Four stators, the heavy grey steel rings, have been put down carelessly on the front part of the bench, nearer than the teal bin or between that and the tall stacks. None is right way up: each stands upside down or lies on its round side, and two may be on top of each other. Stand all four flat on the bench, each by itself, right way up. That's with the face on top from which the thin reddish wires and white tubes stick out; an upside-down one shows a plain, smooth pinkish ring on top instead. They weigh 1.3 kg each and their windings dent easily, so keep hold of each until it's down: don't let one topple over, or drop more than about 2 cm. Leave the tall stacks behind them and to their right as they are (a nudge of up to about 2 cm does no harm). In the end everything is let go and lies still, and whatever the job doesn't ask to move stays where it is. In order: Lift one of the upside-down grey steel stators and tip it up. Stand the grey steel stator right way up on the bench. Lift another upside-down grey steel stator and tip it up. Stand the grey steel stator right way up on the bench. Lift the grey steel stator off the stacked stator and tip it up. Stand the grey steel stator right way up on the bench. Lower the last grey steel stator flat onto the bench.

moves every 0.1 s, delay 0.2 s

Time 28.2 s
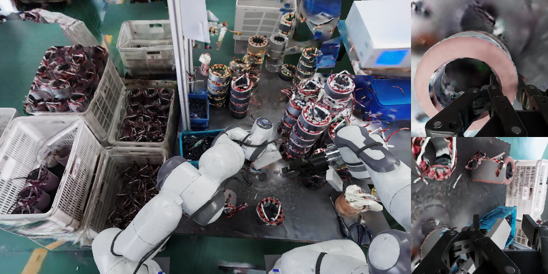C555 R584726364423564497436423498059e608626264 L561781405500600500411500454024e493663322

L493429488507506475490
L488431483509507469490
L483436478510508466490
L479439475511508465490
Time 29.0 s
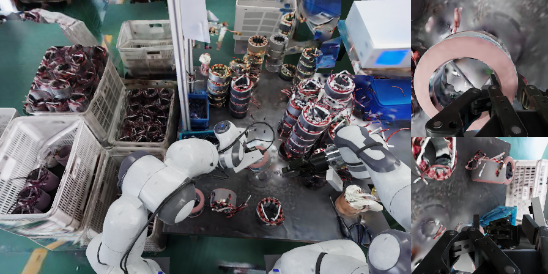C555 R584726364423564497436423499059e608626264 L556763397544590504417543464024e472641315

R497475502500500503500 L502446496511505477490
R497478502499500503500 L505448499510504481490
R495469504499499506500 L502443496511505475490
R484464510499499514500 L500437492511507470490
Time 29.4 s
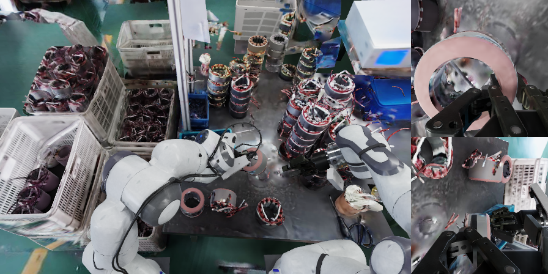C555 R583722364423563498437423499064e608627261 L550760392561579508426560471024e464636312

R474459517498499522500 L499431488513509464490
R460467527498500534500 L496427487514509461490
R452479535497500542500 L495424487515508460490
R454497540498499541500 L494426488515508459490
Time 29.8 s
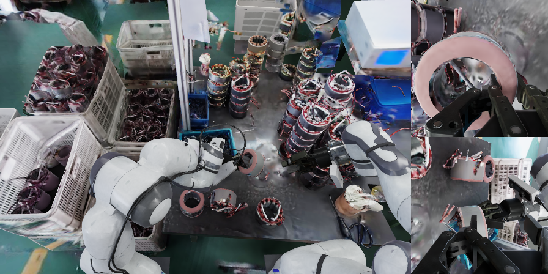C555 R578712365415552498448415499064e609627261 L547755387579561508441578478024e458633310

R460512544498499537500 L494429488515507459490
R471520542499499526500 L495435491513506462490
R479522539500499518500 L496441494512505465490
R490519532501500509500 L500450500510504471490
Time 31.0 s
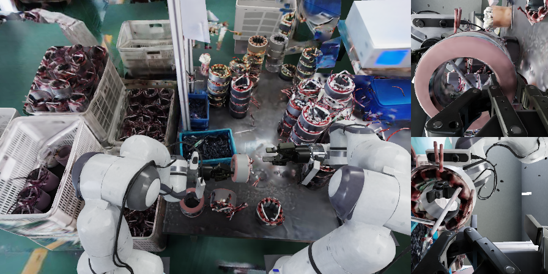C555 R560708377400499497501400502064e600626300 L539744375600509502491600496024e449634315

R498506503 L506470508503501493490
R498505502 L504481502501501496490
R499503501 L503491497
L502497494
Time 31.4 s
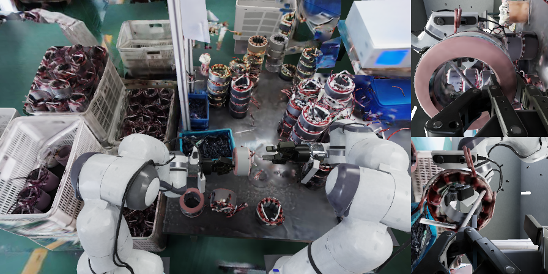C555 R560709378400499497501400500064e599627301 L541736379600501503499600500024e449634315

R501498499 L501500494
R501497499 L500501495
R501497499 L498501496
R501497498 L498501498
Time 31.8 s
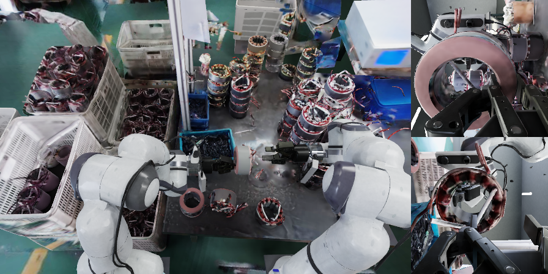C555 R560710379400500496500400501064e598627303 L542733379600499502501600501024e449634315

R500497498 L498500499
R500497498
R500497498
R500497498
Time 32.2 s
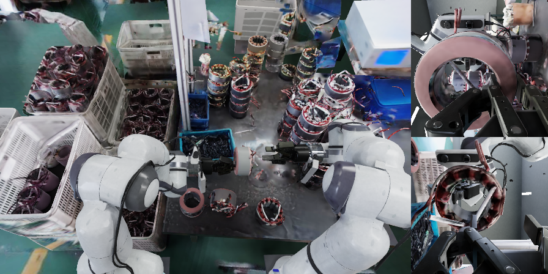C555 R560710379400500497500400501064e598627303 L541733378600500501500600500024e449634315

R500497498
R500497498 L500502501
R500497498 L500502501
R500498498
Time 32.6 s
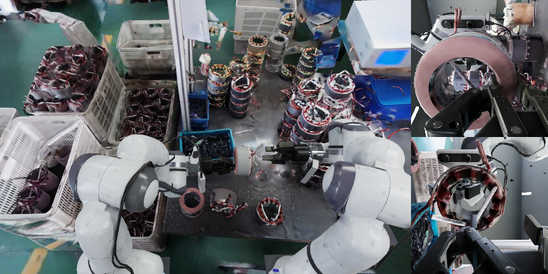C555 R560710379400499497500400500064e598627303 L541733378600500502500600499024e448633314

hold
R500501498
R500502498
R500502498
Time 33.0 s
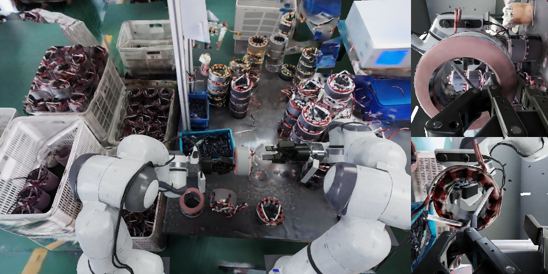C555 R560709379400499497501400500064e598627303 L541733379600500502500600499024e448633314

R501502499
hold
hold
hold
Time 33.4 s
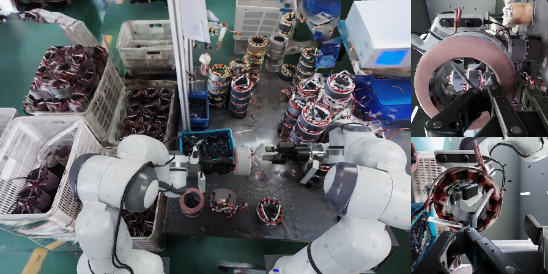C555 R560709378400499497501400500064e598627303 L541733379600500502500600499024e448633314

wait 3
R495501496504499500500
R491501493508499500500
R480502488514499500500
R471503483518499500500
R462502483516500501500
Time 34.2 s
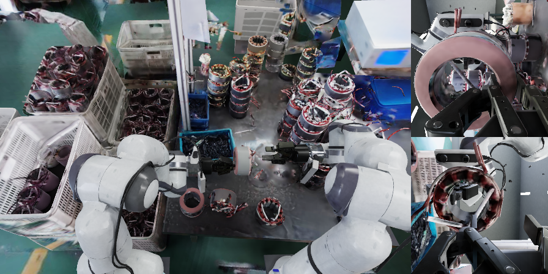C555 R559709378400499497501400498064e599627301 L541733379600500502500600499024e448633314

R456500485512500501500
R458498491508500502500
R462497497505501502500
R472498500504502502500
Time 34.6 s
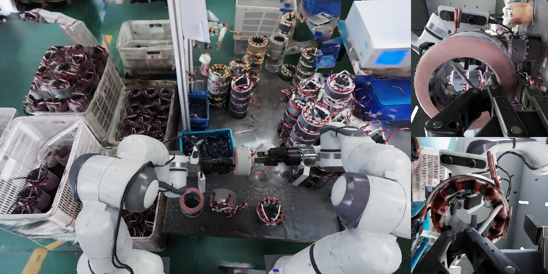C555 R550710374400501495499401486064e600625296 L541733378600500502500600499024e448633314

R480500503503502502500
R486500503503503503500
R488500504502503503500
R490500504502503502500
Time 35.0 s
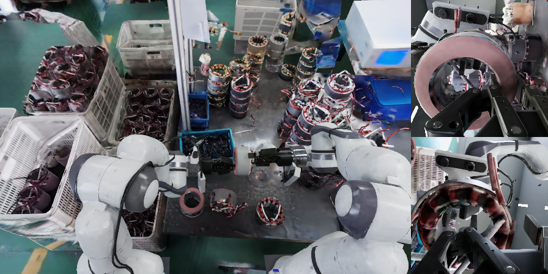C555 R542710373400502494499401484064e601625293 L541733379600500502500600499024e448633314

R492500504503502502500
R494500504503502502460
R497499505503502502460
R497500505503502502460
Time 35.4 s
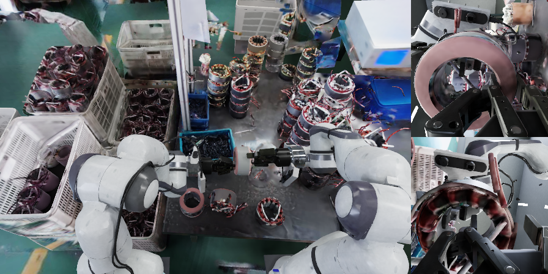C555 R541710373400502495499401485063e601625292 L541733379600500502500600499024e448633314

R497500505503502502460
R497499504503502503472
R497500504502502502472
R497500504502502502472
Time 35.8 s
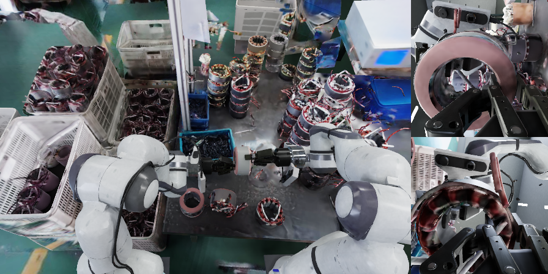C555 R541710373400502495499401484028e601625292 L541733378600500502500600499024e448633314

R497500504502502502490
R497500504
R497500503
R497500503
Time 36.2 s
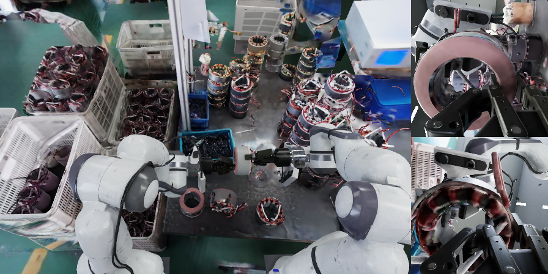C555 R541710373400501496500402482028e601625292 L541733379600500502500600499024e448633314

R498501502
R498501502
R498501501 L501501499
R498501501 L501501498
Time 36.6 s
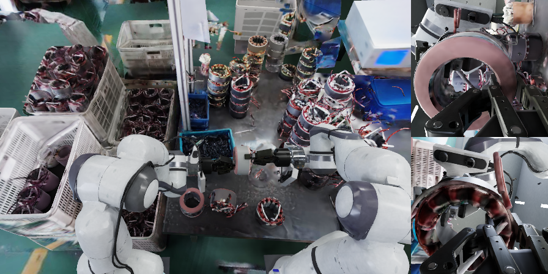C555 R541710373400500497501402481028e601625292 L541733379600500502500600499024e448633314

R498501501 L501501498
L502501498
L502501498
L502501498
L501501498500500500540
L500501498500500500540
L500501498500500500540
R500498498 L498503499500500500540
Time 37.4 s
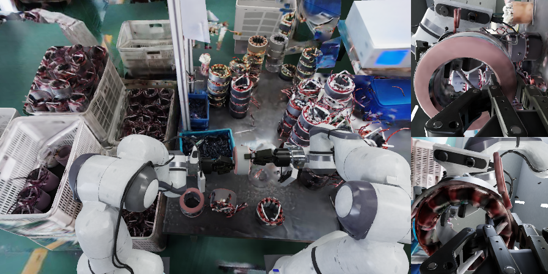C555 R541710374400500497500402481027e601625293 L541733379600500502500600499030e448633314

R501494498 L497503500500500501533
R502490498 L495506502500499501520
R503487499501499503490 L494509503500498502508
R504485499502499503490 L493511501499498503500
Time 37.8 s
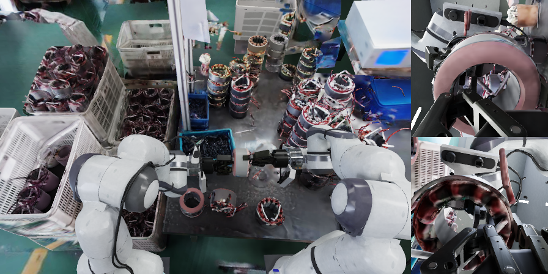C555 R540713374400502498499401483026e599625295 L542731378600498501503600499072e449633314

R504485500502499503490 L493511501499498503500
R504485500502499503490 L494511500499499503500
R506483500502499503490 L490511498
R509484500 L487512496
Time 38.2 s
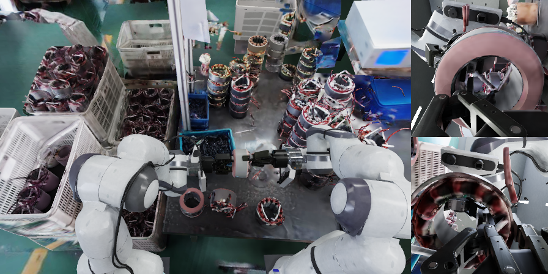C555 R539713374400502497499401484025e599625295 L542731379600498501502600500080e449633314

R513488500501500500490 L477512493
R517491499500500497490 L467513491500501502500
R519500499500500492490 L455514486500502508500
R520506499500500487490 L447513480500503513500
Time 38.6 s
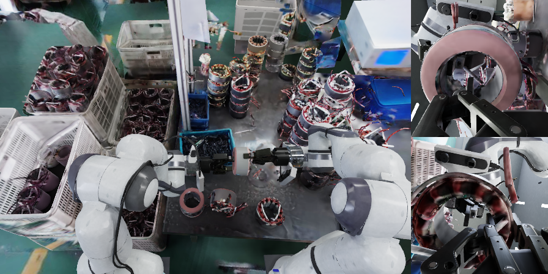C555 R541711375400500496500402482025e599625295 L538734381600500504500600499080e448633314

R518517501501501479490 L443513474499504523500
R515524502502501473490 L442514468498503532500
R511529503502501469490 L444514464496503540500
R508530503503501467490 L445514460496502545500
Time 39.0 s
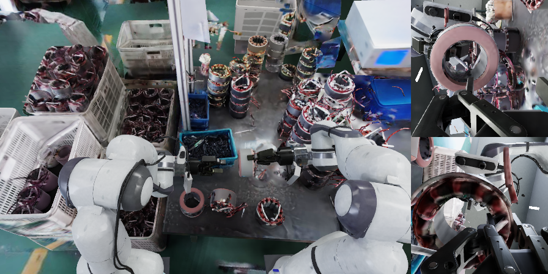C555 R545716375401514495487403482025e601625292 L523740380599514504486599500080e445631310

R506532503503502466490 L446515459496501548478
R507534502504502465490 L448517458497501550478
R508536501504502465490 L449519459497501551479
R510537501504502465490 L448521462497501550500
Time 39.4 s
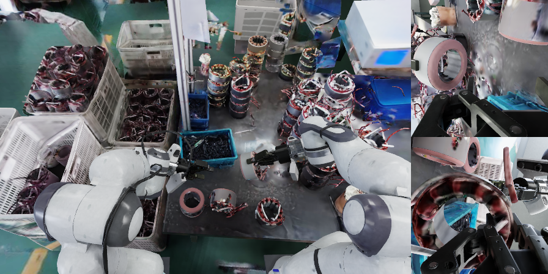C555 R547728377412546494455413482025e602624286 L506747373583555502445583497071e444625290

R511538503505501465490 L447520465498501550500
R512538505506501465490 L446520468498501549500
R513538507506501464490 L450518472499500544500
R513539510507501464490 L453515477500500539500e527507468
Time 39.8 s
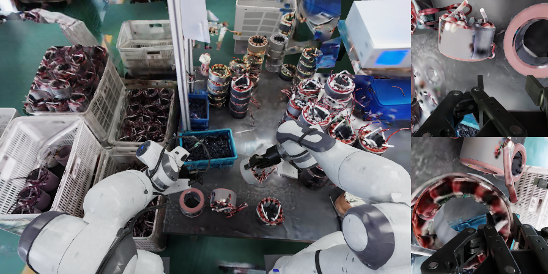C555 R548741377433574494428433482025e600624283 L491754363546589499411546497058e445624272

R514541512507500463490 L461511484501500530500e525506476
R513544515507499463490 L467507488501500524500
R512546517506499467490 L475503493501500516500
R509547518506498470490 L483500495501501511500
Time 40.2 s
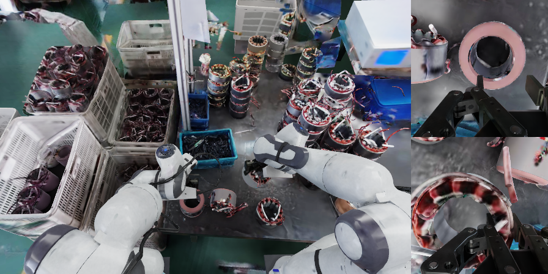C555 R550752376464593495409464482025e595624285 L480759357512599498401512497058e450625265

R507542519506497477490 L487498497500501507500
R504537520506497483490 L490497498500501506500
R501527520505496490490 L490497498500501506500
R499519518505496495490 L491497498500501506500
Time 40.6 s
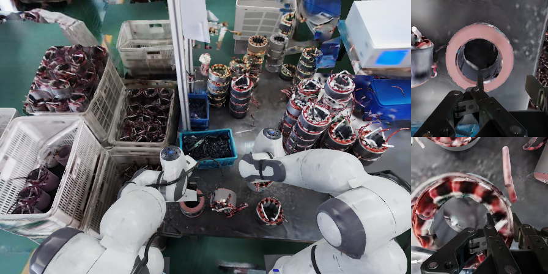C555 R554765376493600495402492483025e588625293 L478760357505600499400505497058e452625264

R499510516505496497490 L493497498500500504500
R498504515505495498490 L496497498
R498500513505495498490 L498498499
R498498512505495499490
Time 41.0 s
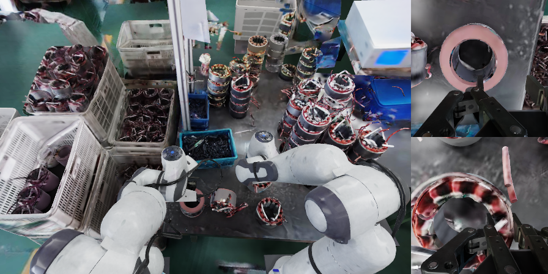C555 R554771377498600495401497484025e584626300 L476759356501600499400501497058e453625263

R498499511505495499490
R498499510505495499490
R498499509504496499490
R498500505503497499490
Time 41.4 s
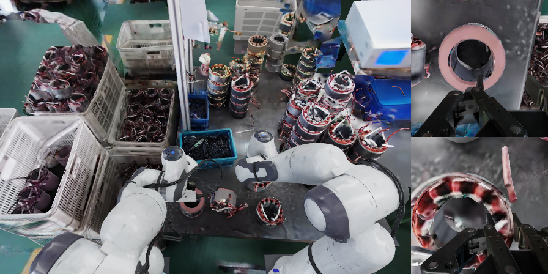C555 R554771379499600496402498482025e584626300 L475759356500600499400500497058e453626261

R499501503
R500502501
hold
hold
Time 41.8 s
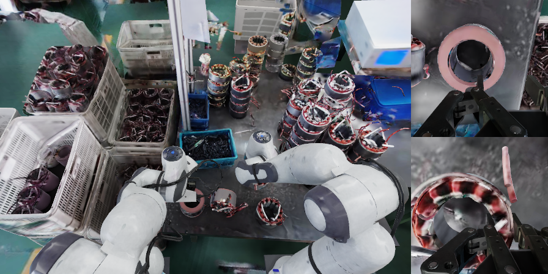C555 R554771380500600499402499479025e584626300 L475759356500600499400500497058e453626261

hold
hold
hold
hold
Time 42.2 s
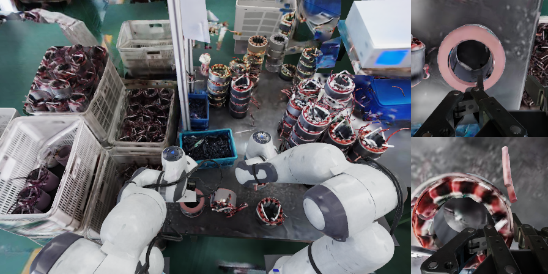C555 R554771380500600499402500479025e584627301 L475759356500600499400500497058e453626261

R500505500498501500490 L501505498
R499511501497501499490 L501510496
R499519501495501498490 L501523493
R498527502493500497490 L502535491
R498526502494500497490 L503545492
R498522502495500498490 L505551494
R498515501496500499490 L505548497
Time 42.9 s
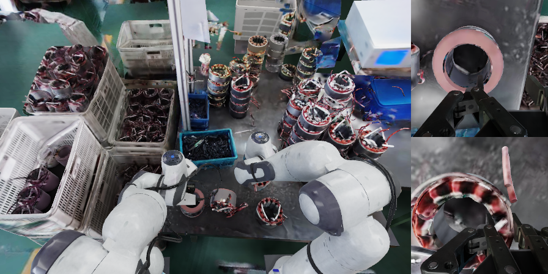C555 R554776381501600496402500479025e582628305 L474763354499600500400499497058e453625264

R498509500 L506544500
R498504499 L507533501
R499504496 L507524501
R499503496 L507516502
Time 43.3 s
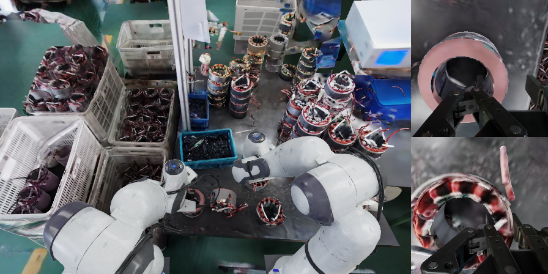C555 R554780382503600494402501479025e580630310 L473776353499600500400499497058e453624277

R500503496 L507511503
R499502496498500500527 L507507504
R499501496498500500527 L507505504
R500501496498500500527 L507502504500500499460
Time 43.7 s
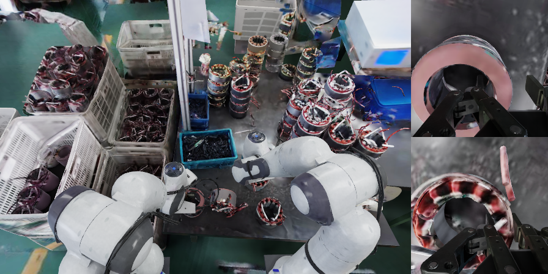C555 R554780382503600494402501479025e580630310 L473780352499600499400499497058e451625285

R501503493498500500518 L507500504500500499460
R503505489497501500505 L507500504500500499460
R504507487497501499500 L506500504500500499460
R504502487497501499500 L504497502500500499474
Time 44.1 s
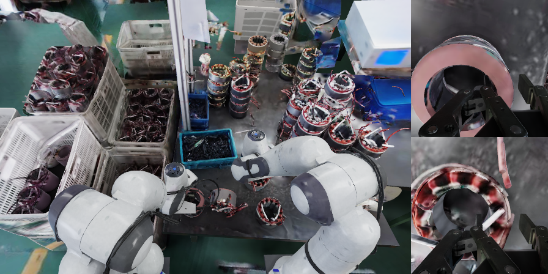C555 R552778384502600495402501479052e580630310 L474780352499600499400499497033e451625286

R503497489 L504493502500500499474
R501484491498501501500 L504484502500500499474
R500472493 L504474502
R494458491499501508500 L505461503500501497490
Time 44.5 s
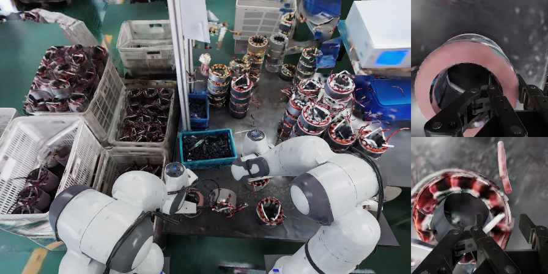C555 R553778383503600493402501479052e580630309 L474780352500600499400499497027e451625285

R489449490498502515500 L506449506502502496490
R482448484497503525500 L511439511504502490490
R479451478496503533500 L516433516507502484490
R477458472496503540500 L523433518508502476490
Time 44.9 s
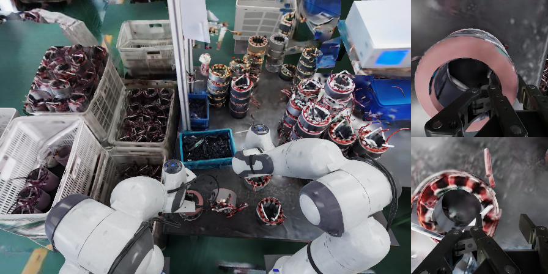C555 R550768382494600492402493482052e583627302 L473776350501600494400500495026e452624278

R476463468496504544500 L527436518508502469490
R475466468496505546511 L531440516508502464490
R474466469496506547511 L532444515507502462490
R473466470496507547510 L533446514507502460490
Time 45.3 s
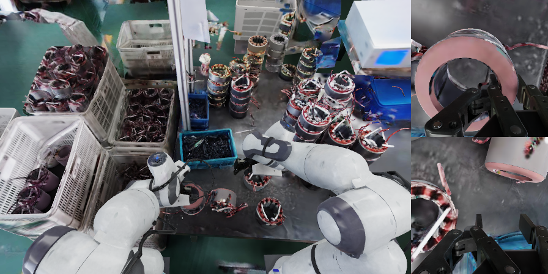C555 R540753377454588489413453487053e590624292 L476763352520598496402520494026e449625265

R472466472497507548500 L534446515508501459490
R473466473496508547500 L536450516508500458490
R474468474496508547500 L537452518509500458490
R478475479496508541500 L537460520508500457490
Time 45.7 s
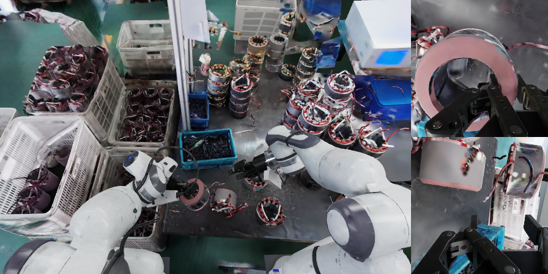C555 R529741368416553489447416494064e594624289 L481755353551586497414551494026e442624262

R482484485496508535500 L535469521508499457490
R489496492496507525500 L533480523507499457490
R493503496497506518500 L530486527506498458490
R498510501498506510500 L529492531506498458490
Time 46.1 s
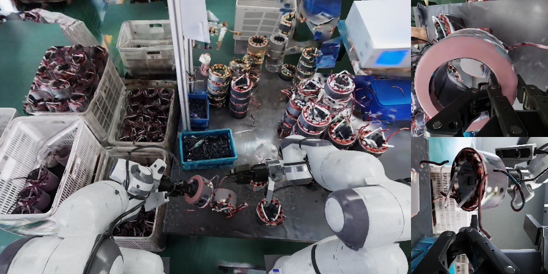C555 R521727360401511492489401498064e594625293 L488749352579562498438578496026e438624269

R502512504499505504500 L527496536506497458490
R504513505499505501500 L523499538506496461490
R505511505499504500500 L518502537506496465490
R505511505499504500500 L512501535506495472490
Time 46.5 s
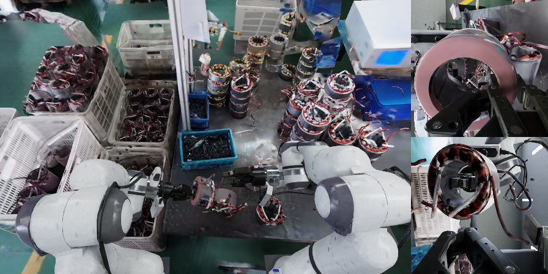C555 R518726359400499493501400500064e591626300 L496751351595530497469595496026e438626293

R505512505499504499500 L508497531506495477490
R505512504499504499500 L505488528506495482490
R503511502 L503478524506495486490
R501508500 L503471521506495489490
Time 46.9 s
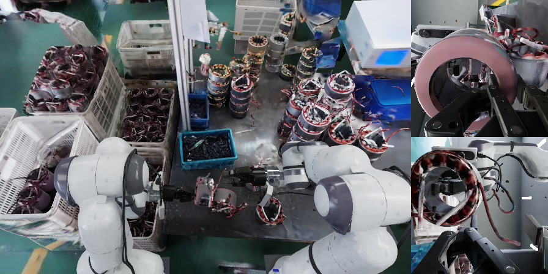C555 R519727360400498495502400500064e591626300 L499759354599511497489599495026e440636320

R500504499 L503468519506494490490
L504467517506494490490
R499498499 L504467515505494490490
R498498499 L503471512505496492490
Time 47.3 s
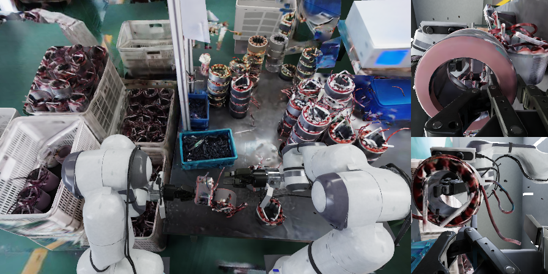C555 R520729360400499498501400501064e591627302 L499760357600508497492600495026e440640325

R499498499 L502477507504497495490
R499498499 L501485503502499497490
R499498499 L501492500
R499498499 L501498497
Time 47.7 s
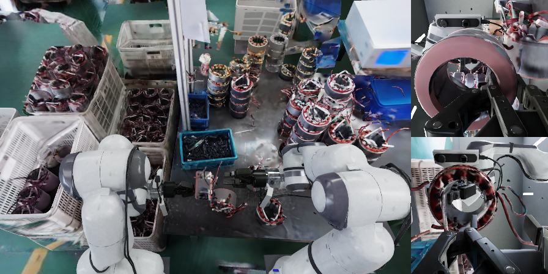C555 R520729360400499498501400501064e591627302 L500754360600500501500600499026e440639324

R499498499 L501502496
R499498499 L501503496
R499498500 L501502497
L501502499
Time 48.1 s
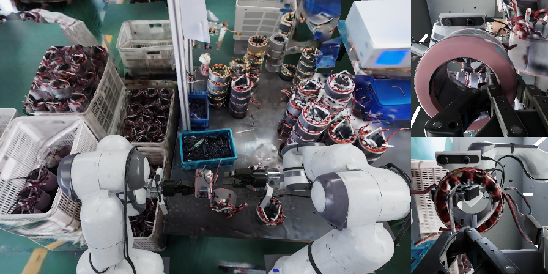C555 R520729360400499497501400501064e591627302 L500752361600499502501600500026e439638323

R500498501
hold
hold
hold
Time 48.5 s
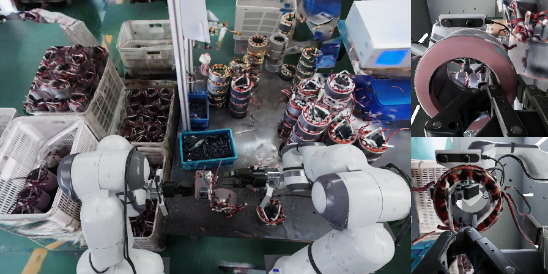C555 R520729360400499497501400500064e591626302 L500752360600499502501600500026e439638323

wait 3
R496500497502500500500
R491500494504500500500
R479500491507501500500
R469500488509501500500
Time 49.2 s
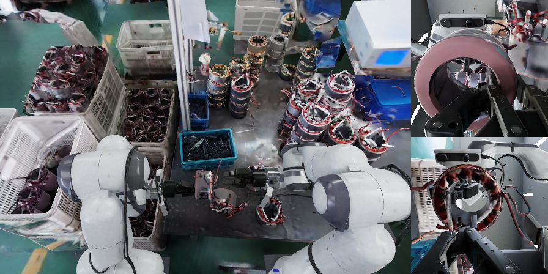C555 R519729360400499498501400500064e591626301 L500752360600499502501600500026e439638323

R460500487508500500500
R456500488507499500500
R461500492505499500500
R466501495504499499500
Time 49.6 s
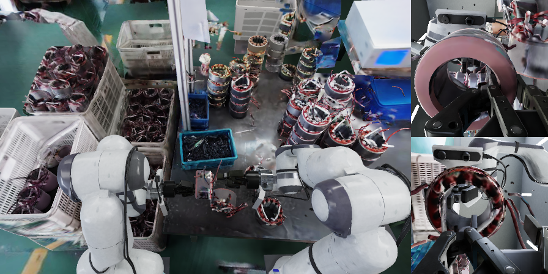C555 R511729358400499500501400495064e589626300 L500753360600499502501600499026e439638323

R476501498503499499500
R483501501503499500500
R488500503503499500500
R489500504503499500500
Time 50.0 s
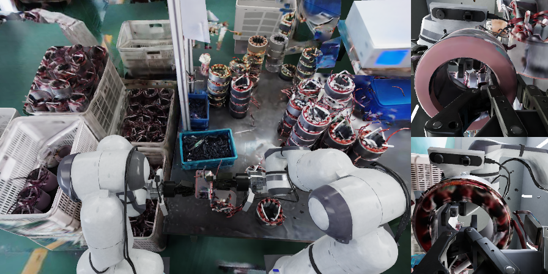C555 R502729356400500499500400493064e587626299 L500753360600500502500600499026e439638323

R491501503503499500500
R492501503503499500500
R495501503503499500460
R497502503503499500460
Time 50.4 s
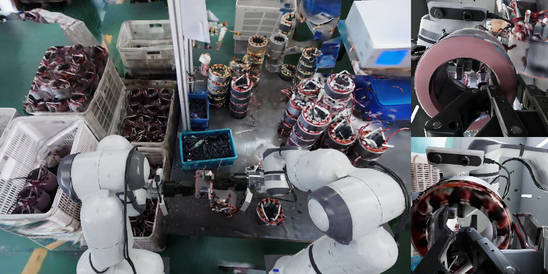C555 R500729356400499500501400493064e586626299 L500753360600500502500600499026e439638323

R497502503503499500460
R497502503503499500460
R497501503503499500472
R497500502502498500475
